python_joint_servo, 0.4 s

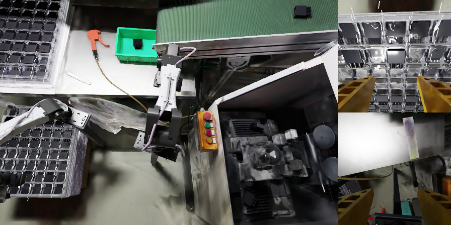R joints 11 79 64 -67 2 4, 252 -184 133, 15 0 -99, 13 -99 2, 63. L joints 154 158 93 -27 1 -43, -371 412 -219, 4 -1 -100, -29 96 -2, 62. Camera -161 -247 956, 34 2 -94, 32 -94 10
right.servo_j([0.196, 1.379, 1.117, -1.168, 0.032, 0.062])
right.gripper.move(0.063)
left.servo_j([2.687, 2.754, 1.615, -0.474, 0.018, -0.750])
left.gripper.move(0.062)

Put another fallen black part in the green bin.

right.servo_j([-0.056, 1.332, 1.108, -1.220, 0.007, 0.056])
right.gripper.move(0.064)
left.gripper.move(0.063)
